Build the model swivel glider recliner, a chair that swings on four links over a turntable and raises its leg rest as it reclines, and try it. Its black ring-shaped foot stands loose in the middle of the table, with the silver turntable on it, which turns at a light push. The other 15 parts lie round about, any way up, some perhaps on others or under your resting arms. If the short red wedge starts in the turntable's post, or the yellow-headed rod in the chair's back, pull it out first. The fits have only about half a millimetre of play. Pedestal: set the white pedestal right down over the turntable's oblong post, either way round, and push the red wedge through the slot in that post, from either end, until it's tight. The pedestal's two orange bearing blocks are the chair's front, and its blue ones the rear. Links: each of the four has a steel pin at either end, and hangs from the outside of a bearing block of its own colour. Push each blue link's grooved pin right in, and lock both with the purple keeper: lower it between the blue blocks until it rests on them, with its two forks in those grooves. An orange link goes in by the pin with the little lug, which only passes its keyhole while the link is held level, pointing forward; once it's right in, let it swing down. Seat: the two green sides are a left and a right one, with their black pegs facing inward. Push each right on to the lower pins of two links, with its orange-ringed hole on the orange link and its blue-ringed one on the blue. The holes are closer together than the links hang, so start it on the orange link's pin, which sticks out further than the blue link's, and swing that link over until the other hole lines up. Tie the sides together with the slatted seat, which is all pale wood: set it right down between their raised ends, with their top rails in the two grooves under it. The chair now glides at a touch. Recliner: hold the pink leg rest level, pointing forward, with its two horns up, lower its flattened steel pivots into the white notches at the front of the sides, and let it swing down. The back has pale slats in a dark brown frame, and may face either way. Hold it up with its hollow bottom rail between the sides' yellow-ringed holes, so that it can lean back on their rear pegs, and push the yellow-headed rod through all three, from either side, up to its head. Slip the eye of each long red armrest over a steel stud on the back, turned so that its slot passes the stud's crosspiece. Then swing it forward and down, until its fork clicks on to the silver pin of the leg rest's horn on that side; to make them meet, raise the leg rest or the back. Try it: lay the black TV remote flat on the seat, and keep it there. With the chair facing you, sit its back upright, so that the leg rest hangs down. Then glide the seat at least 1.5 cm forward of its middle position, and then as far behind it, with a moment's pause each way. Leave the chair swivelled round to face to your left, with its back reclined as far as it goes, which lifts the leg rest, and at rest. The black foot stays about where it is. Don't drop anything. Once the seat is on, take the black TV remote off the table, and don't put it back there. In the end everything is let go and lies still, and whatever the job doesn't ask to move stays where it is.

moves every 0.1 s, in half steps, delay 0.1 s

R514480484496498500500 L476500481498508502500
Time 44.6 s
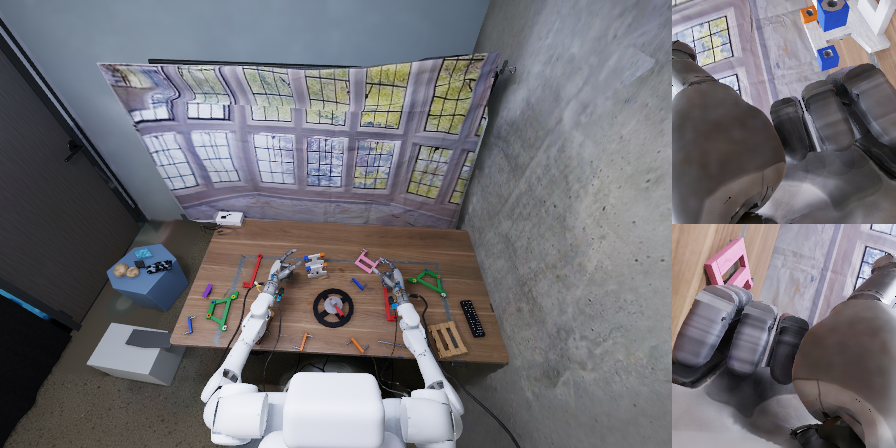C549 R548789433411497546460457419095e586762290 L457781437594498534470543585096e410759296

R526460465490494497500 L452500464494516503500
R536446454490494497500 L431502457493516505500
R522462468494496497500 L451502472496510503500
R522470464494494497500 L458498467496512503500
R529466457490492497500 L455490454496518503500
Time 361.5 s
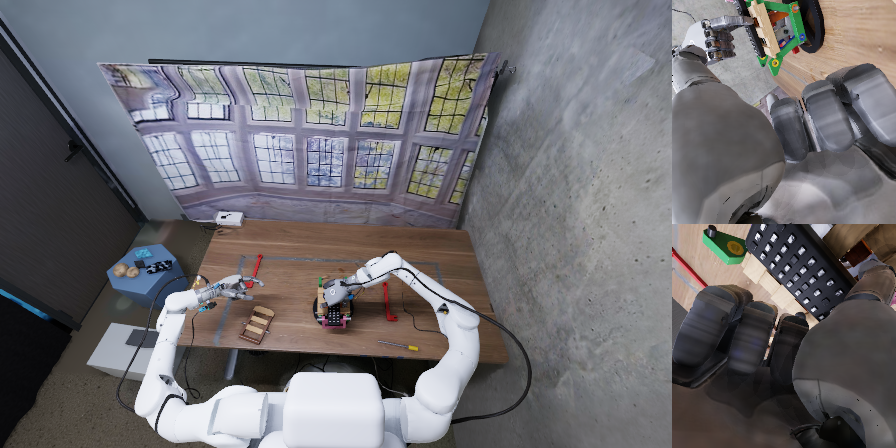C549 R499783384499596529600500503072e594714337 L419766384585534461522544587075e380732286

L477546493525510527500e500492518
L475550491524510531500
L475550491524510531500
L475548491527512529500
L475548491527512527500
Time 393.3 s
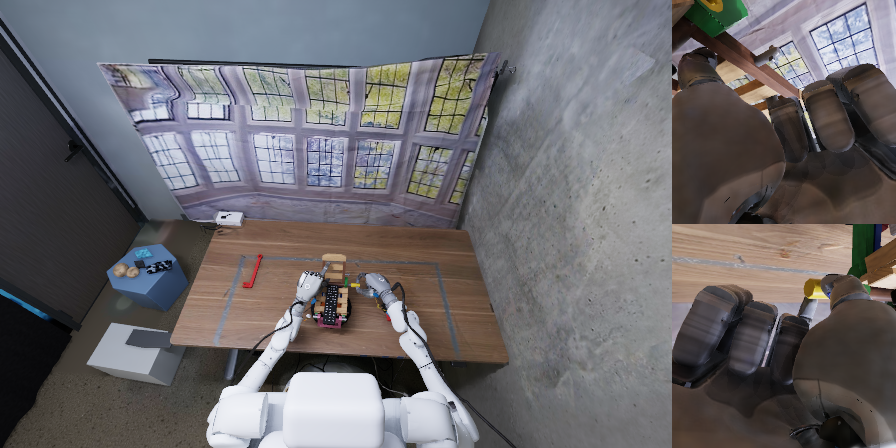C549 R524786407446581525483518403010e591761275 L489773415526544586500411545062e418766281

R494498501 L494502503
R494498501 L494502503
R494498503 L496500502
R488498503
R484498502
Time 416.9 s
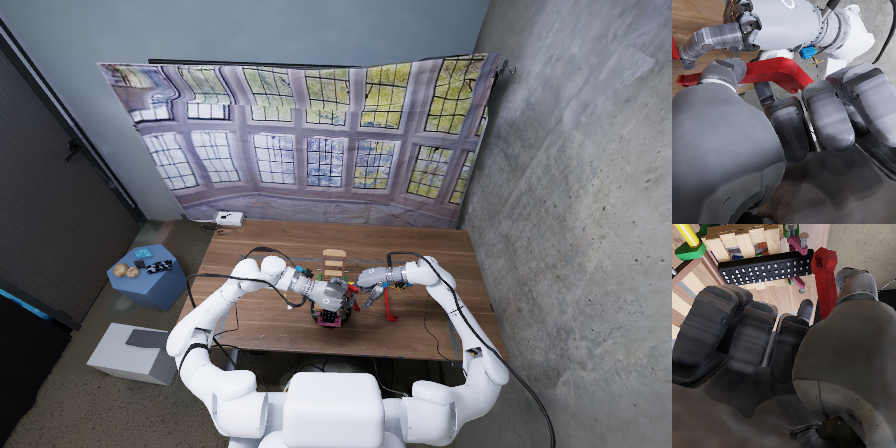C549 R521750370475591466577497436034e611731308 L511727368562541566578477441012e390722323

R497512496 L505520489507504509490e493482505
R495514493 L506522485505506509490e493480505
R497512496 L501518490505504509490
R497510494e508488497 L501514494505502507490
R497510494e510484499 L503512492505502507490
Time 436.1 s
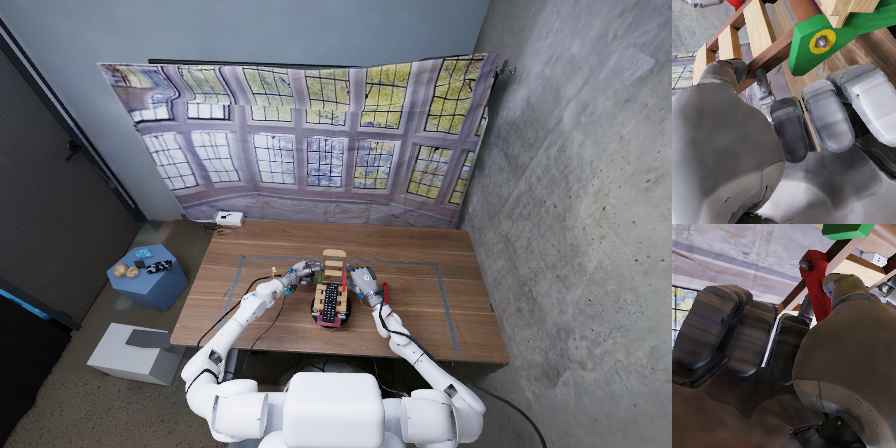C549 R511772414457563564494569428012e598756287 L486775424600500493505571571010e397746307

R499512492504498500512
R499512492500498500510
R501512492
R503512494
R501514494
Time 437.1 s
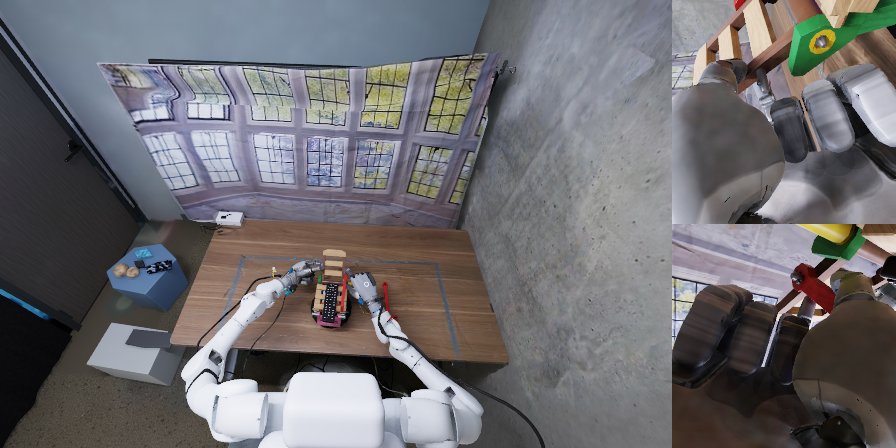C549 R511777412456560567494573432027e597757285 L486776424600500493505571571010e397746307

hold
hold
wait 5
R516500498
R533502496
R530502498
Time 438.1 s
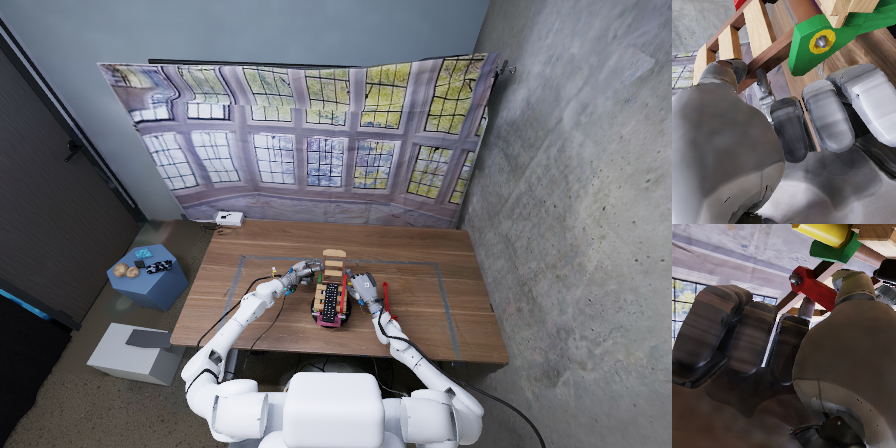C549 R513777411455559567494573432027e598756284 L486776424600500493505571571010e397746307

R528498499
R529496497
R530496498
R518498498
R514496500
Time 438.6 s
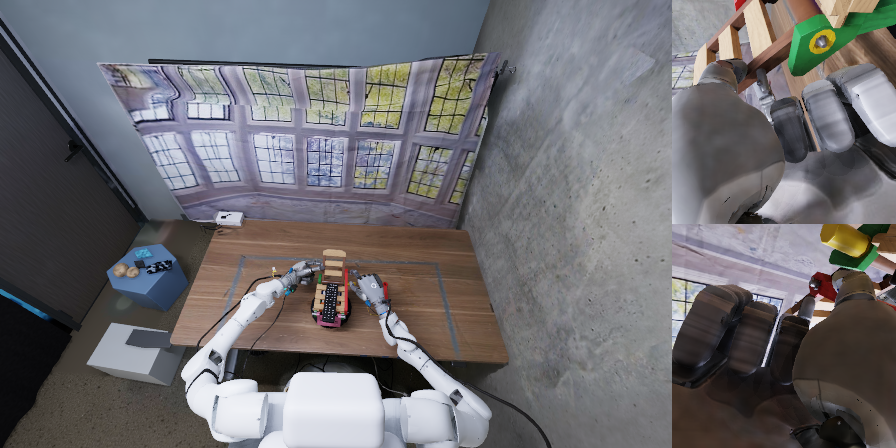C549 R518777410456559567494573432027e601754283 L486776424600500493505571571010e397746307

R516496500
R520494500
R518494498
R518492498
R516494500
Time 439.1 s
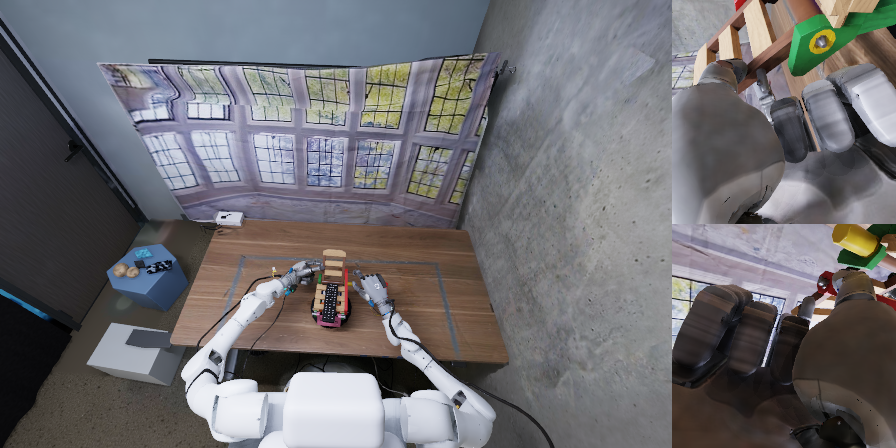C549 R522776409456559567494573432027e603752282 L486776424600500493505571571010e397746307

R510496501
R504498500
hold
R504500500
R504500502
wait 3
L500500500500500500530
L500500500500500500530
L500498500500500500521
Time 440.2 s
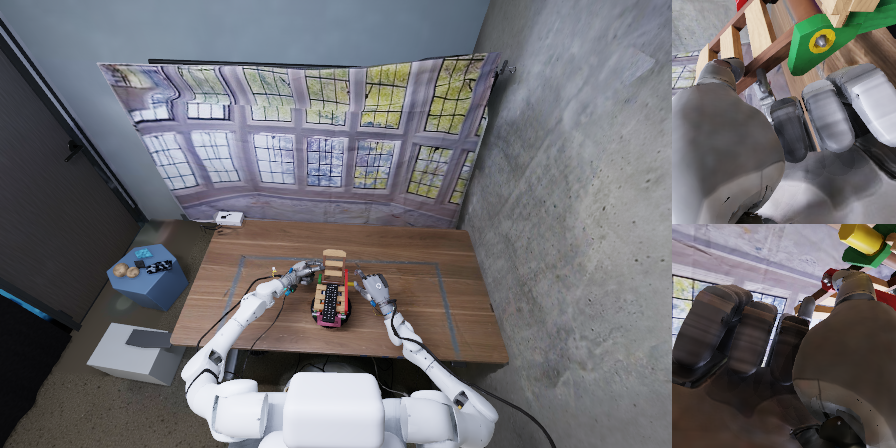C549 R522775409456559567494573432027e604751281 L486776424600500493505571571032e397746307

hold
hold
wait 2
R497484490499490492507 L473488505
R495468477498482482507 L446478512
R496464483500484486500 L448480514
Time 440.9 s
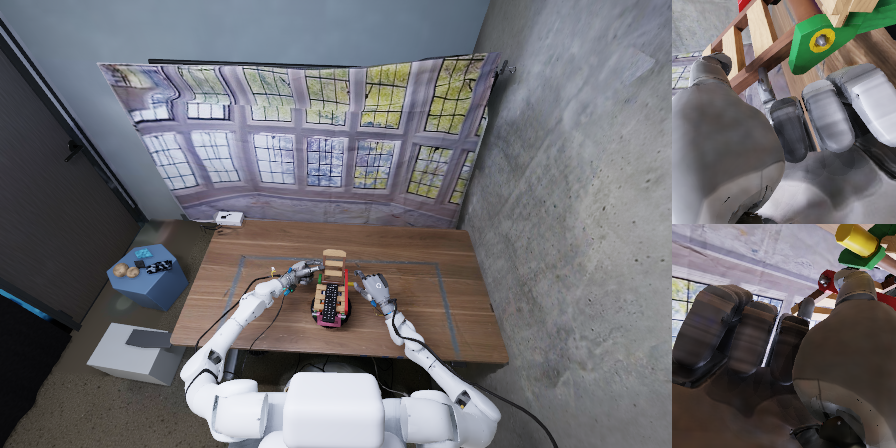C549 R523775408456562565500572431032e606749282 L484774424600500492505571570035e396745306

R492464483500484486500 L459480485500500500500
R489468476498480480500 L469474452500504496500
R490464481502482484500 L473480453
R492468483502484486500 L486496446500504500500
R492478481498482484500 L498500431498506500500
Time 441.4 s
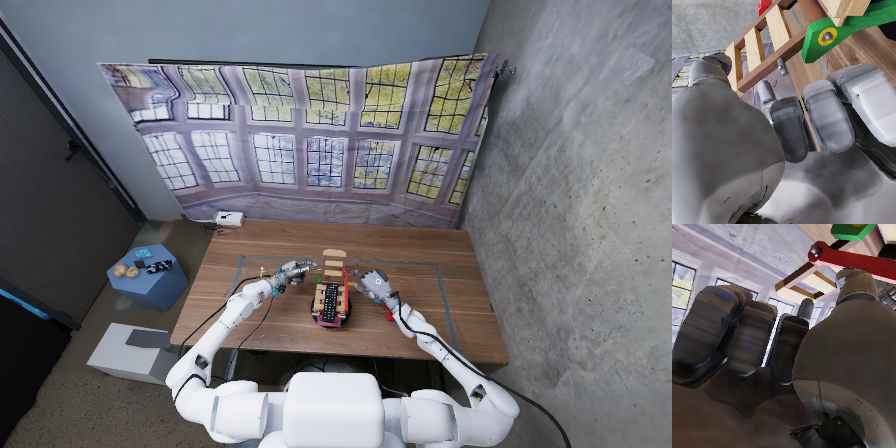C549 R521767403456570557522569431033e615737284 L476768417600498491508570571035e388740300

R492474479500480484500 L504502420498506500500
R495478487501488490500 L500504446
R495484487499488488500 L500504446500504500500
R492488481498484486500 L502500436500506500500
R492482481500482484500 L503502422498506500500
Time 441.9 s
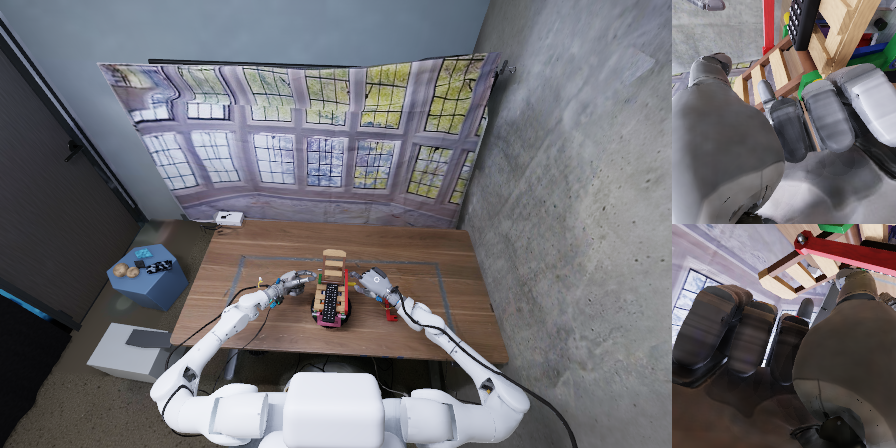C549 R520764399458576550538565434033e618731287 L477767403599497487511570571035e383737292

R495486489501488490500e501496506 L500506446
R493486487501488490500e499500508 L501506444500506502500
R494490483500484486500 L502500434500508502500
R492488481500482484500 L503498422500508502500
R497486492499488490500 L503504444500506504500
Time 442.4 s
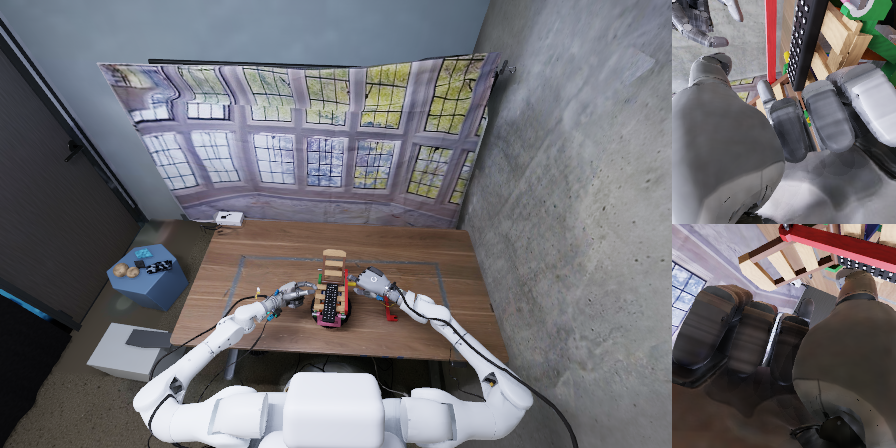C549 R518761394461581544554559440033e619727290 L478766388598498482515570570035e378730284

R495490489499488488500 L503506444500506504500e492484467
R494494483500484484500e494504519 L504502434500508504500e491482461
R492490481500482484500e491506523 L506502420498510502500
R495488491499488492500 L503506442498508502500
R493486487500484486500 L499508472
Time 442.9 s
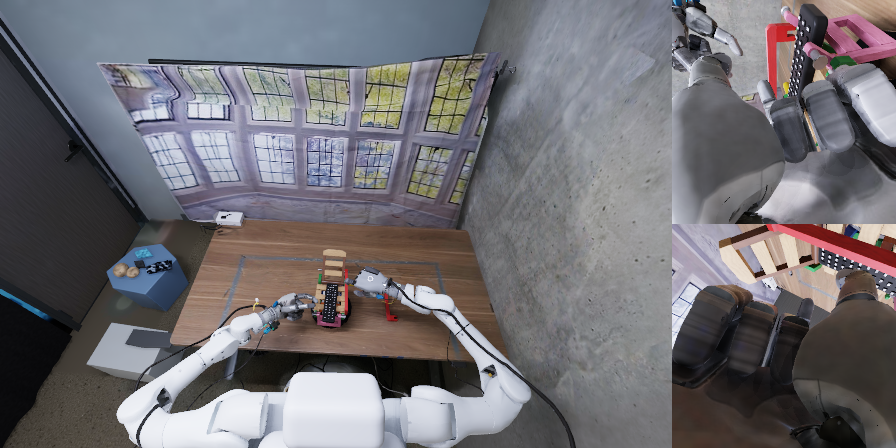C549 R517759390466586538567551447033e619726295 L479766373597500476518570569035e375724276

R489490475499476478500 L499504492e509526475
R485484470499470476500 Le513536473
R487484472499472476500 L500494502
R487488474499472474500 L502496500
R485492472499470474500
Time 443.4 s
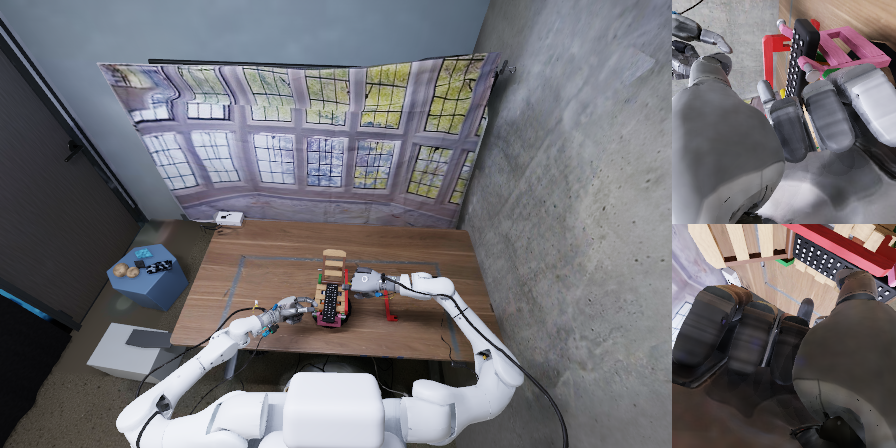C549 R516758384476593530586534461033e616723306 L479766371597500475518570569035e376726273

R483496472499470476500 Le510520487
R485502472499470476500 Le510524485
R485512470499470474500 L500496502
R485518470497470473500
R487526474497474477500
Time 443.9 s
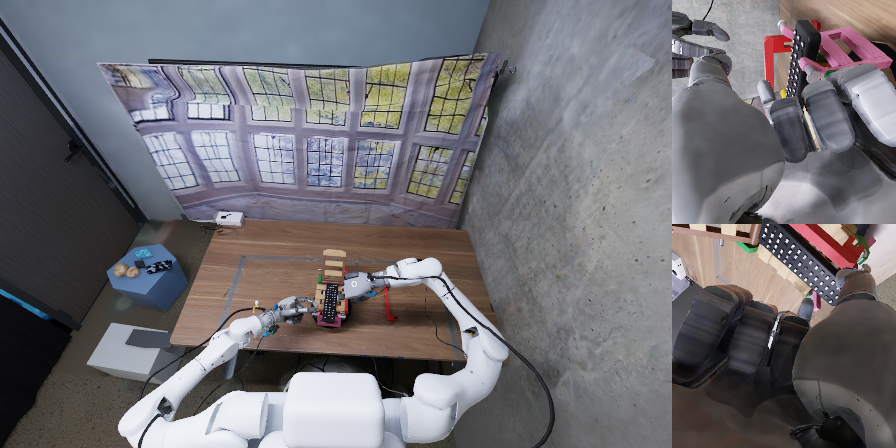C549 R513759376491597523598513484033e609719321 L479766371597500474518570569035e377728271

R490532483498480482500
R491530487500486486500
R491522489499490490500 Le507514491
R495518495498494496500 Le507512493
R498518500e499490506
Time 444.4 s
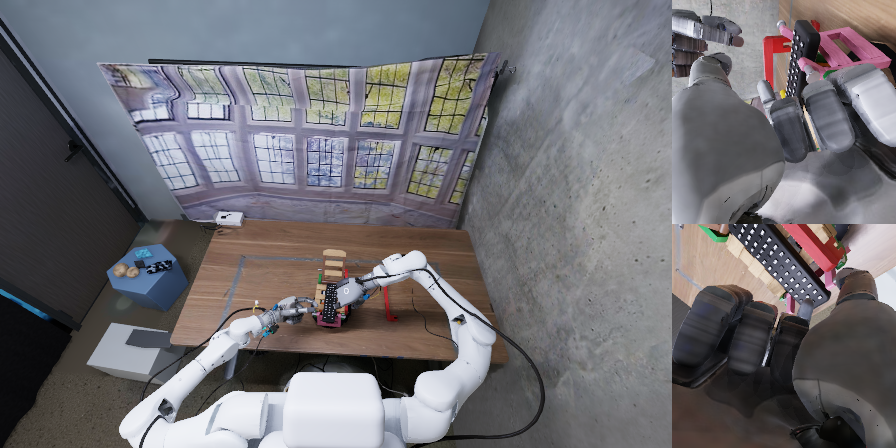C549 R511765373501598522600500498033e603717329 L479766371597500474518570569035e377729271

R500518502e502490502
R502518500
R500518500
R498518500
R496510498
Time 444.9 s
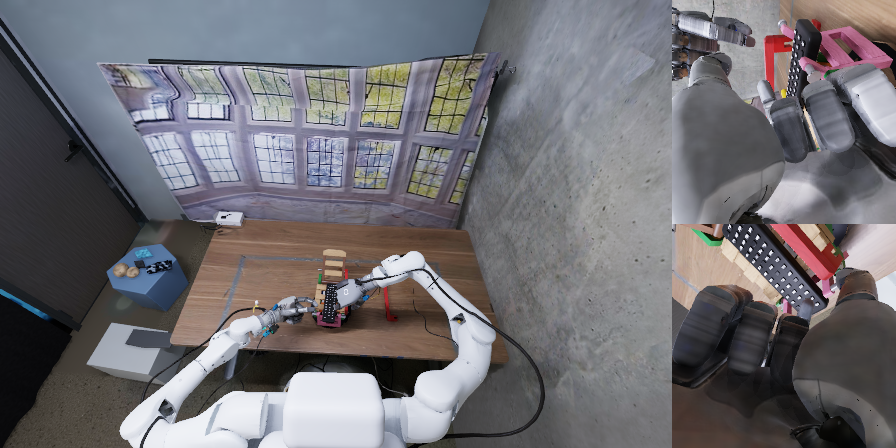C549 R511769373501598522600499498033e603716329 L479766371597500475518570569035e378730270

R496504498e502494502
Re502492502
hold
hold
hold
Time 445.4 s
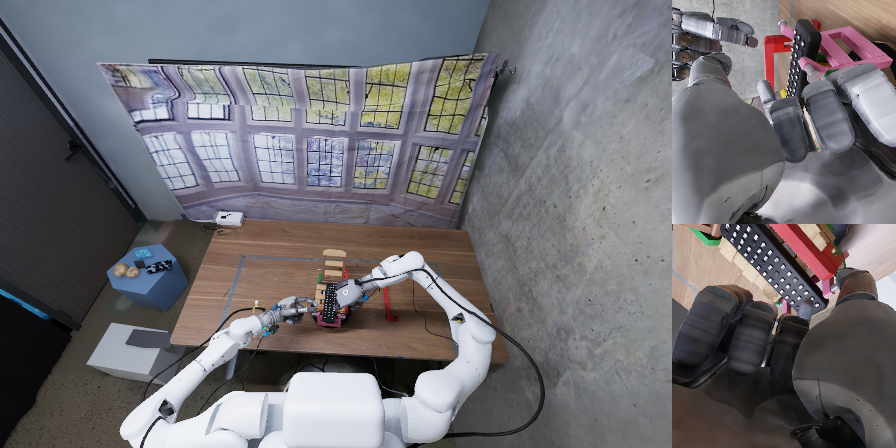C549 R511769373500598521600500498033e603716329 L479766371597500474518570569035e378730270

R502514504502500504500
R503522508501500508500
R503520504499500508500
R500516504
R496514502e506494499
R496514502500500502500e508488499
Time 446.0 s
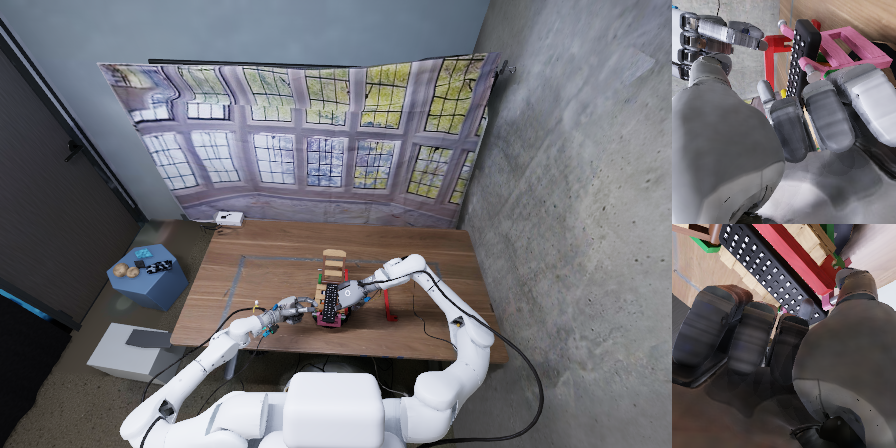C549 R511773375497597522600504498033e603719328 L479766371597500474518570569035e378730270

R502514502
R502510500
R500510500
R500512502
R498508502e506488501
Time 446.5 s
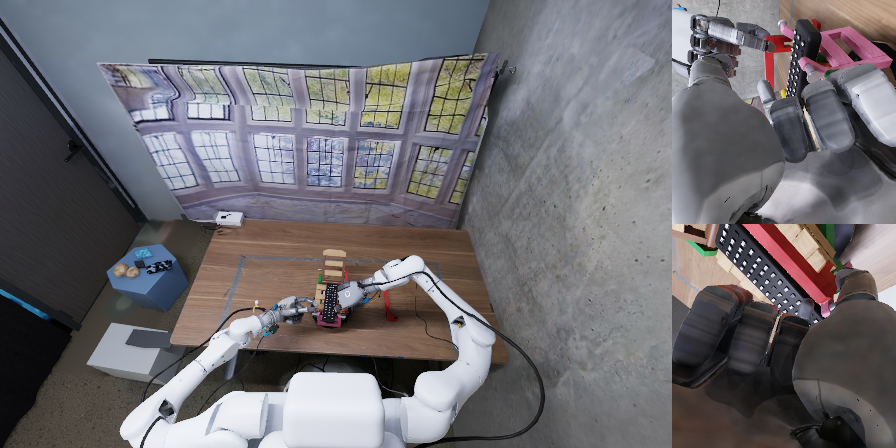C549 R512776376496597523600504498033e604718328 L479766371597500474518570569035e378730270

R496502500e506486501
R502502500500500500465
R502502498500500500465
R500500498500500500493
R500500498500500502493
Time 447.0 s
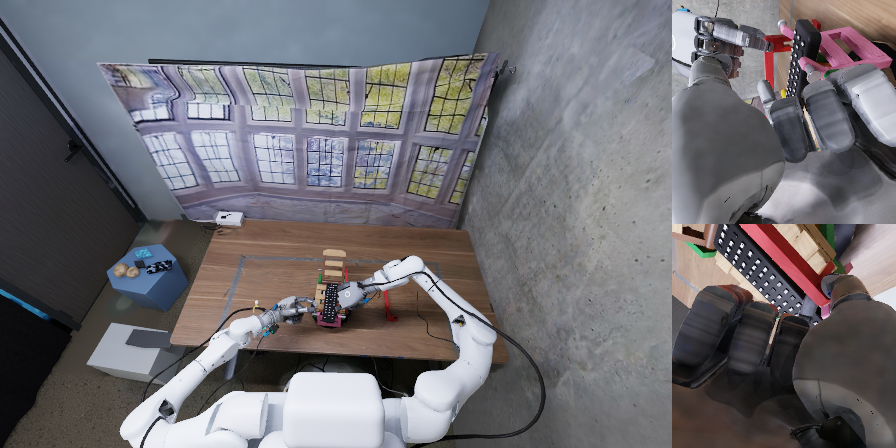C549 R511777376496597523600505498009e604717328 L479766371597500474518570569035e378730270

R500500500500500502493
hold
hold
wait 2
R500488500
R500474500
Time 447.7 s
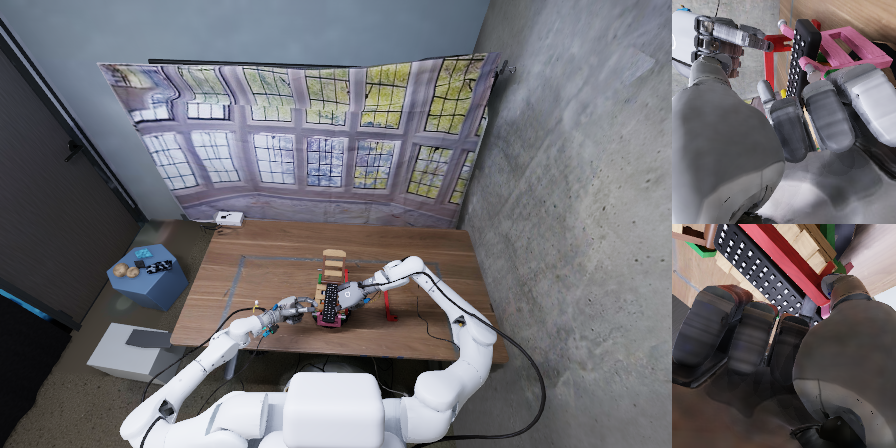C549 R511777376495597522600505498010e604717328 L479766371597500474518570569035e378730270

R496466500492502497493
R494464503486504496493
R488468503481508494493e484450534
R486472498475510491493e480446536
R491486489487506492493
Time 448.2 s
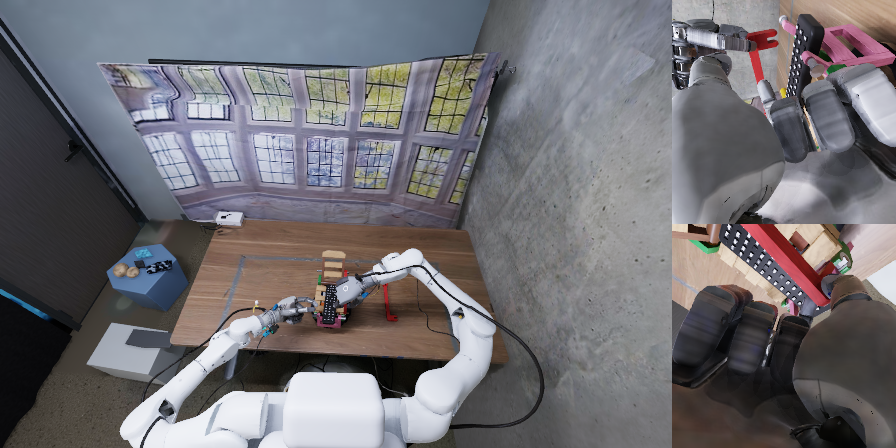C549 R508768374499600507600502493010e603710332 L479766371597500474518570569035e378730270

R496498479501502494493
R500504470506500497493
R498504470506498499493
R497506473504498500493
R498502484
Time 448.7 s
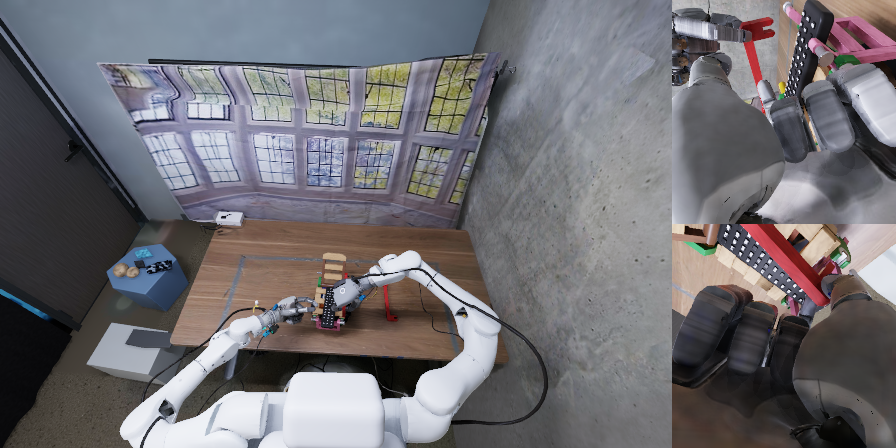C549 R508768370502599510600499491010e605707331 L479766371597500474518570569035e378730270

R498504486502500500493
R498504486
R498506482504500500493
R498506480
R498504484502498500493
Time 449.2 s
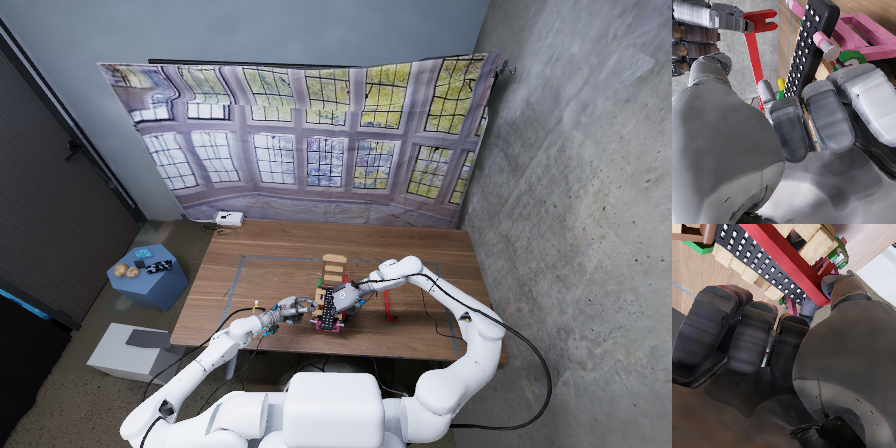C549 R508769367502599513600500491010e607708328 L479766371597500474518570569035e378730270

R497502490
R499502494
R499502494
R499500494
R499500494
R498500496
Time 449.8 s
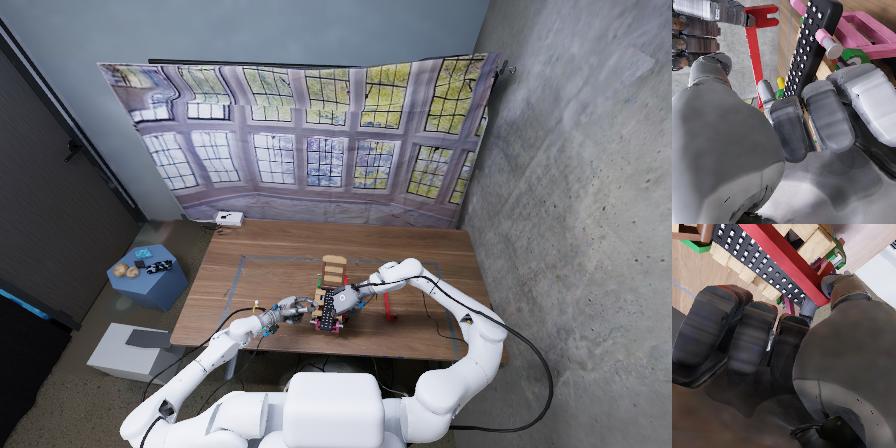C549 R508770366502599514600500492010e608708327 L479766371597500474518570569035e378730270

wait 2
R499502494
R497502490
R497502490
R499502490
R501504490
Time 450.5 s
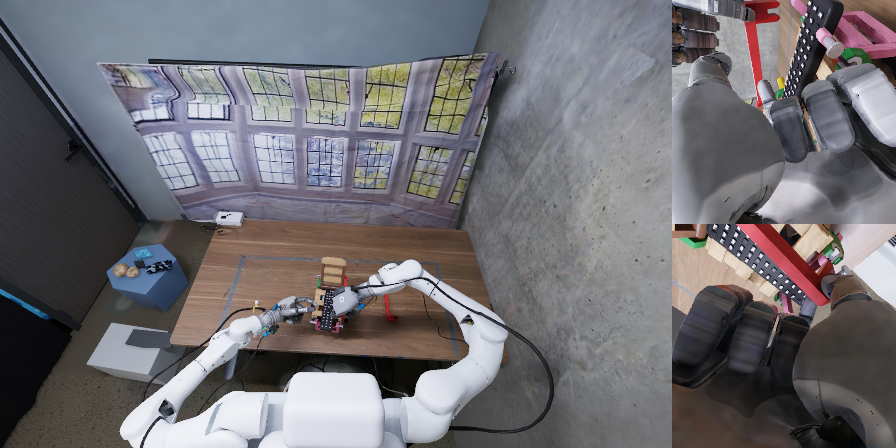C549 R507770364501599514600500492010e609709327 L479766371597500474518570569035e378730270

R499504490
R501502494
hold
hold
R501500506
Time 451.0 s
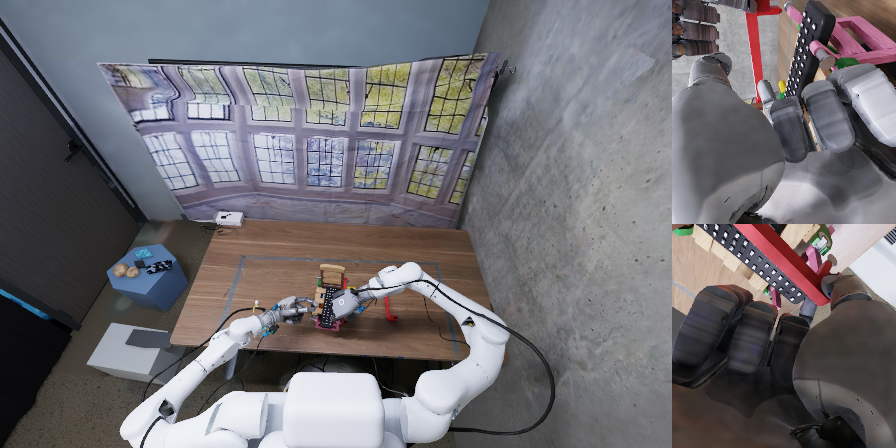C549 R507770361501599513600500492010e609709326 L479766371597500474518570569035e378730270

R501498508
R501498506
R500498504
R500498504
R500498504
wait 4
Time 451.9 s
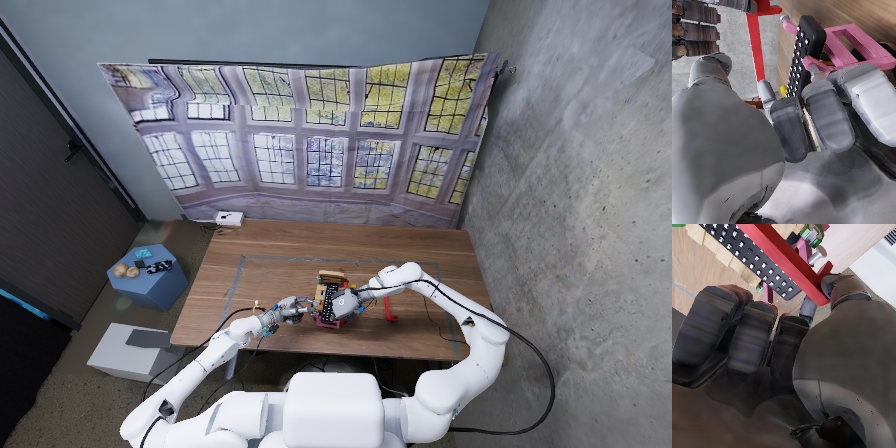C549 R507770362501599513600500492010e609709326 L479766371597500474518570569035e378730270

hold
R497498506498504498493
R495498511498506498493
R495498507
R497500506498504500493
R497500510496506500493
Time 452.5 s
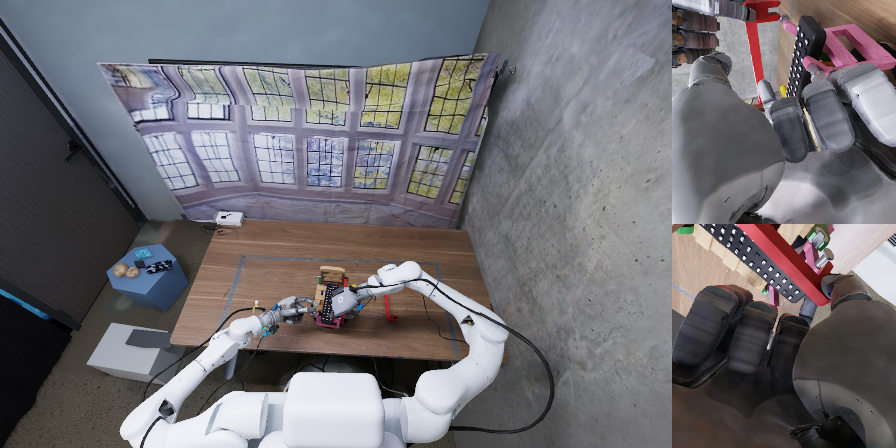C549 R506770364503599513599499489010e609708327 L479766371597500474518570569035e378730270

R497500508
R499504508
R501506508502500498493
R501506506
hold
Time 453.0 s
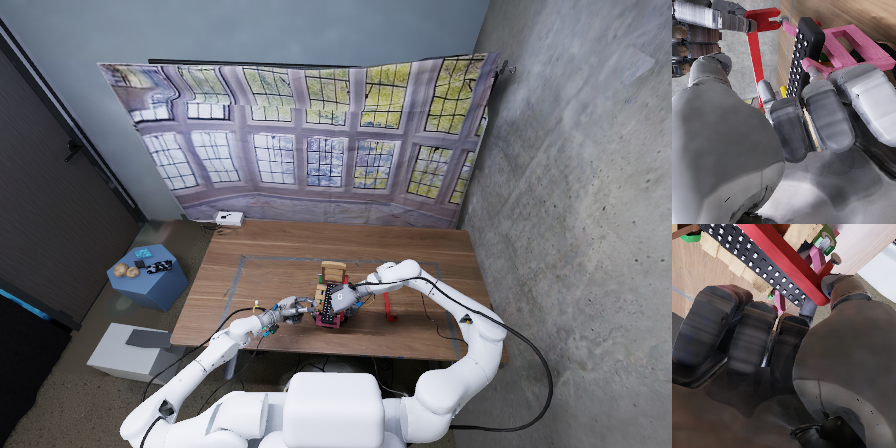C549 R506770367504599513599498486010e608708328 L479766371597500474518570569035e378730270

hold
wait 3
R500504500
R500506502502502500493
R500506500
R500506498502500500493
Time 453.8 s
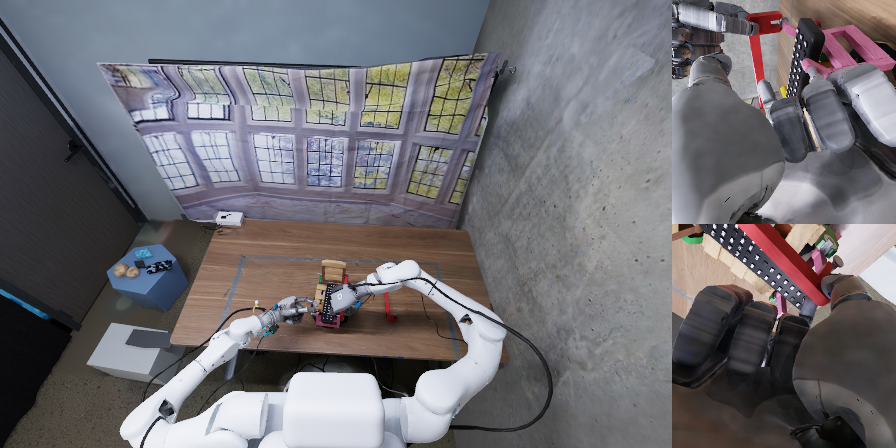C549 R506771367504599514599498486010e608709327 L479766371597500474518570569035e378730270

R500506498504500500493
R500506496
R500510496504500500493
R500514498508500499493
R500510496506500499493
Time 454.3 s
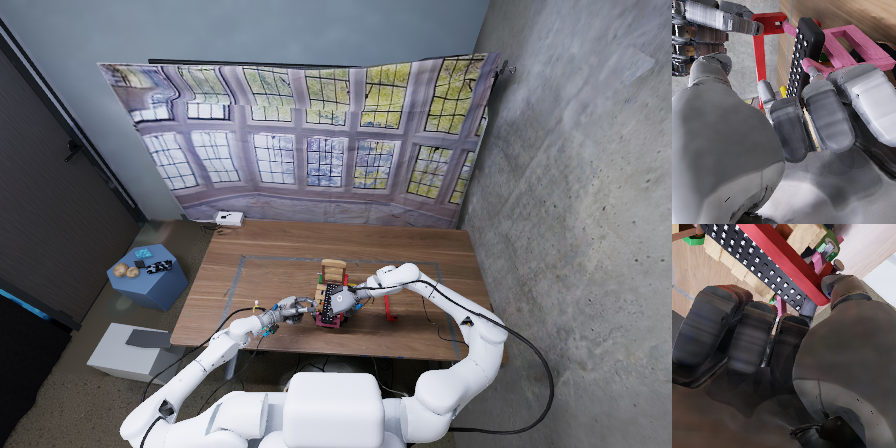C549 R506773367504598518599498486010e609709326 L479766371597500474518570569035e378730270

R501504494
hold
hold
hold
R502508498504500500493
R502512498508500501493
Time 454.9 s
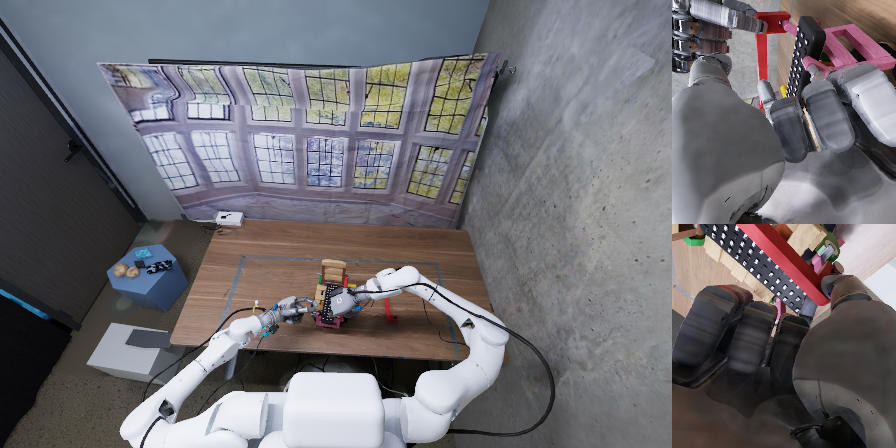C549 R506774367505598521599498486010e609710325 L479766371597500474518570569035e378730270

R502514496508500501493
R502512496
R500506496
R502504498
R502504498
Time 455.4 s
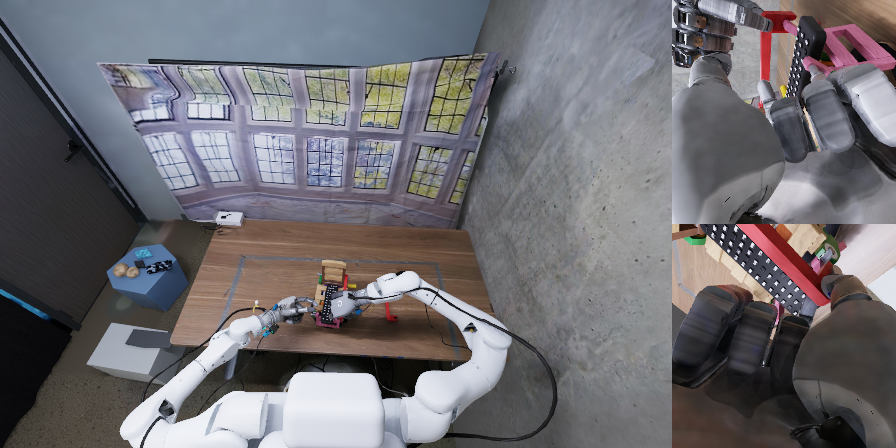C549 R506775366504597525599500486010e611711323 L479766371597500474518570569035e378730270

R502504500
R504504500
R504504500
R502504500
R502504500
R502504500
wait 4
R502502500502500498529
R502502500502500498529
R502502500500500500521
hold
hold
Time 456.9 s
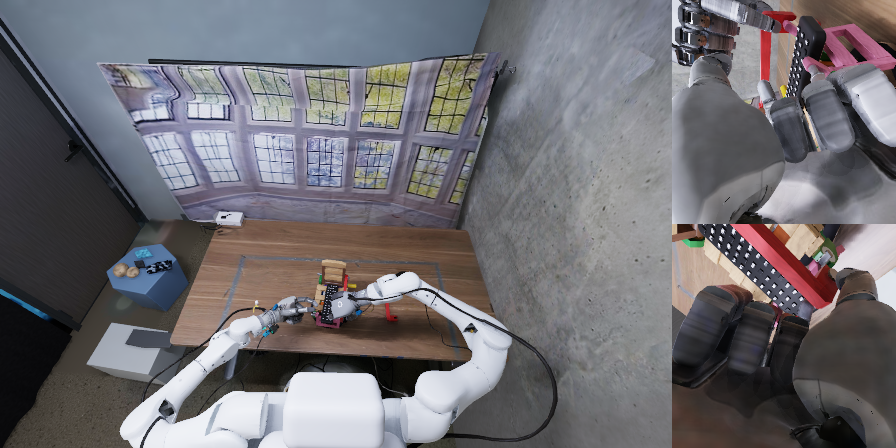C549 R506776366504597525599499486033e611711323 L479766371597500474518570569035e378730270

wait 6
R499472494 L496492530510498497500
R498444486 L495484558523496495500
R497454494 L494486550519496496500
R513460508504500498490 L496480552519496496500
R529456510502500498490 L496480564523494495500
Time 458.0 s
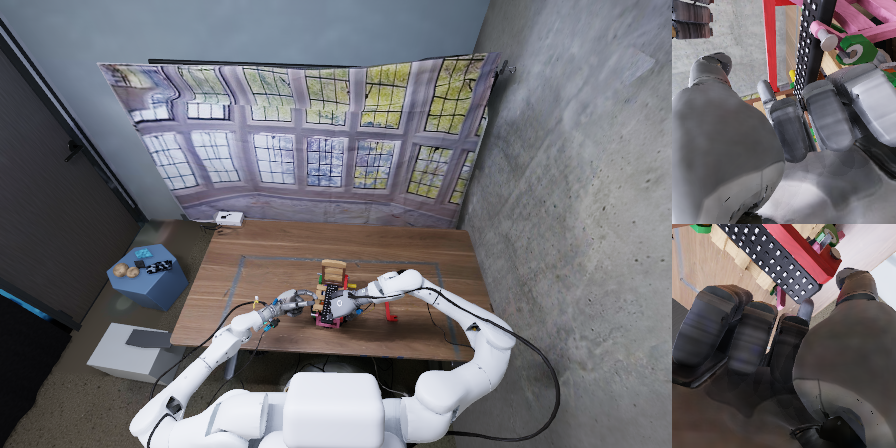C549 R507768364504597524599499487031e613707322 L478764379597501476518561577035e382737274

R533450512 L495478572525494493500
R548476522502498500500 L496476570525494493500
R563500530502496500500 L495474574527494493500
R570512535 L495474574527494493500
R565522532500498500500 L495474574527494491500
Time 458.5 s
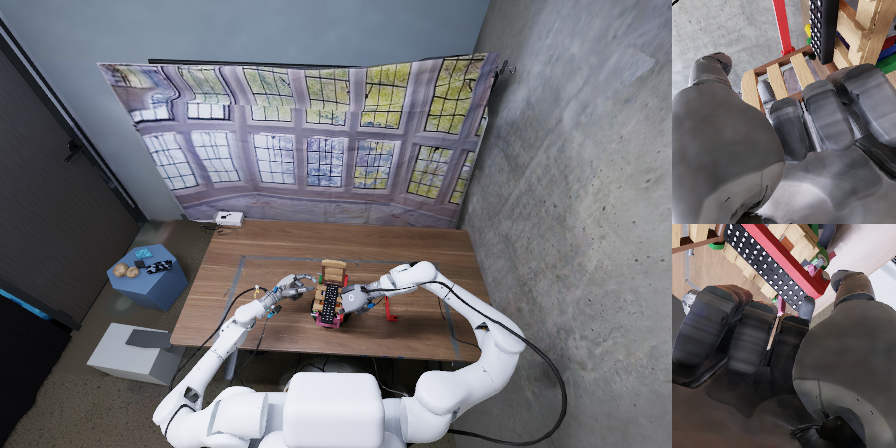C549 R517763367503597525599500489025e615704319 L477760394598501481517544588035e389746281

R563534530 L495474574527494491500
R561538527500498500500 L497476572525494493500
R559538525 L506474569525496493500
R557540525500498500500 L514474566525496493500
R556540523 L517476562523496495500
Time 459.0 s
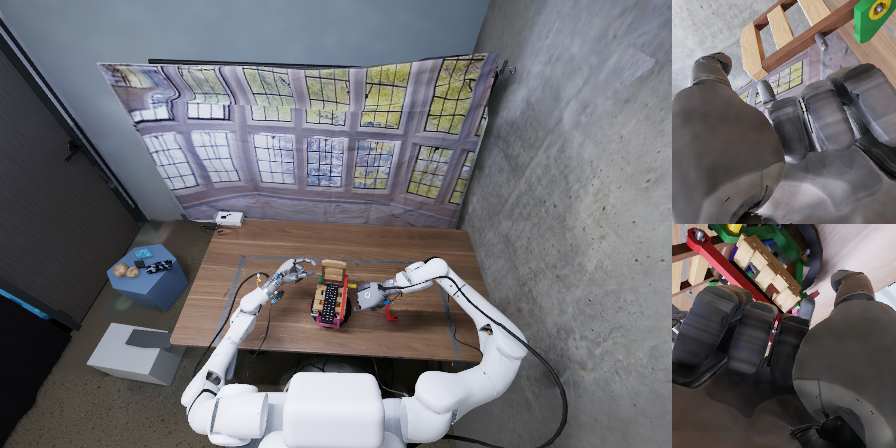C549 R532771374502596527600499493025e616706317 L476756410599500485515522596035e400754294

R554542523498498502500 L526482537515496496500
R552542522 L531488514506498497500
R550542522498498502500e498502504 L534496498
R546546520e498496504 L520500498
R546552520500496500500 L508498499
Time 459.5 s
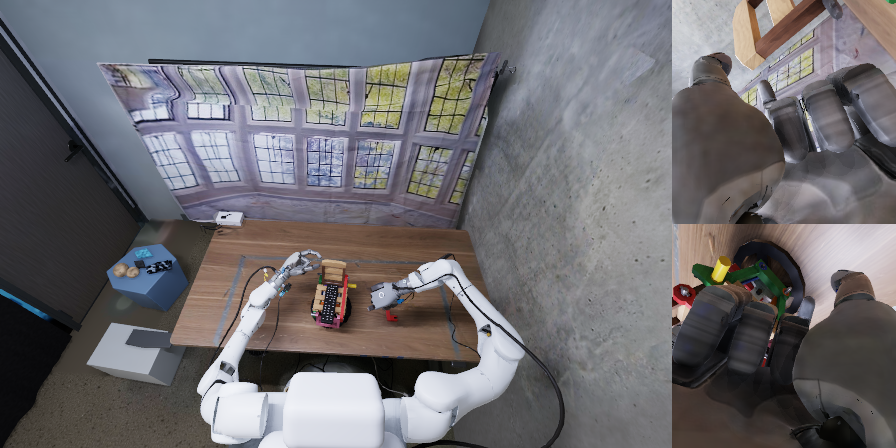C549 R547783380501597526600500496025e616709317 L482753416599499487513514598035e407756301

R546552520
R538554517
R537562514498498502500
R535564512e490502515
R523562511e490502515
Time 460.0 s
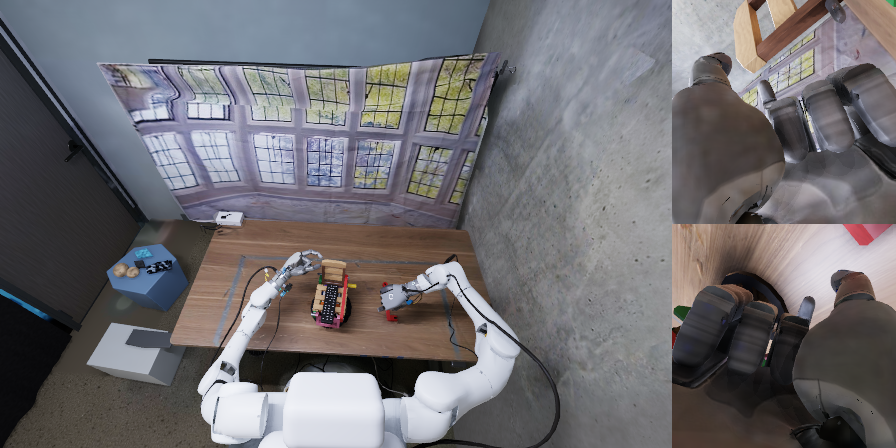C549 R558797384499597526600501498025e614711318 L482753416599498487513514598035e408757301

R521554511
R513546508500498498500
R509538507
R506532503
R504524500
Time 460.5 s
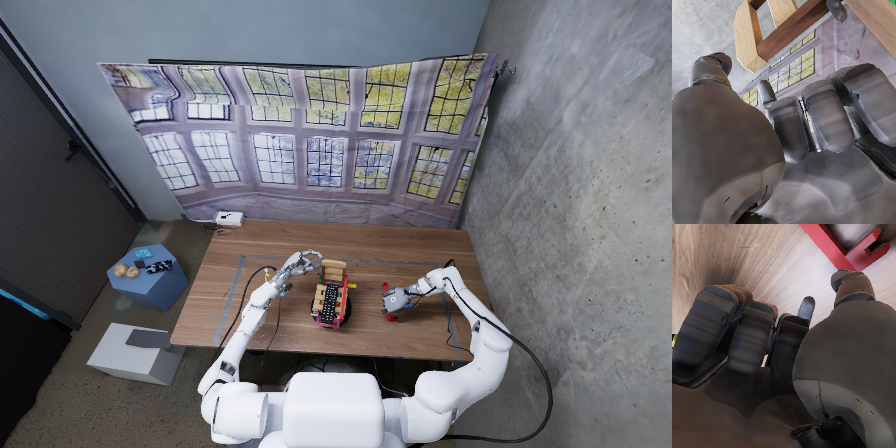C549 R561806386500597526600500499025e612713321 L483753416599498487513513598035e408757301

R502520502
R500518502
R500518502
R498520500e495496507
R498520502e495496509
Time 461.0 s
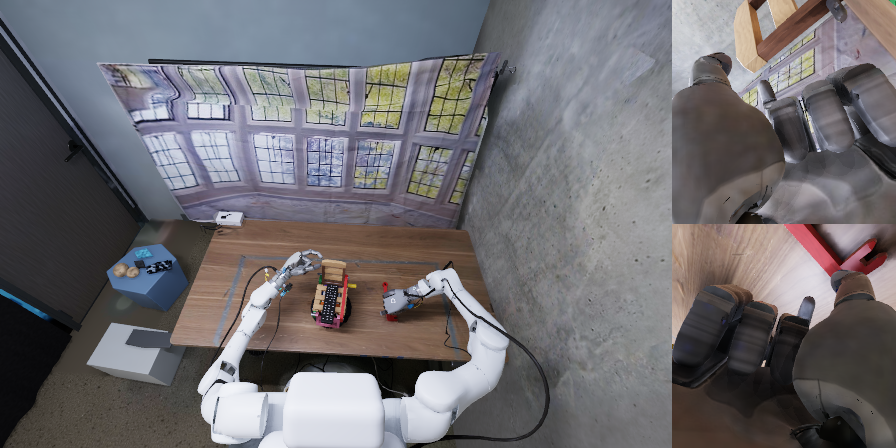C549 R561811386500597526600501498025e611714322 L483753416599498487513513598035e408757301

R502516502
R502508502
hold
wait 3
L512502499
L522502499500500502500
